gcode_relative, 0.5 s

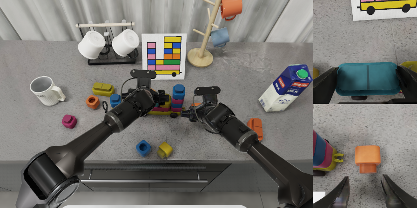R 370 -163 75, 57 0 -82, 0 -100 0, 44. L 423 32 102, 64 -3 -77, -4 -100 1, 70. Camera -3 5 697, 55 -1 -84, 0 -100 1

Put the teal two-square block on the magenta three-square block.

T1 G91 G1 X4.9 Y1.9 Z-5.4 A0.6 B-0.7 C0.4 S37.7
T2 G91 G1 X1.1 Y0.3 Z1.8 A-0.4 B-0.3 C0.2 S82.8
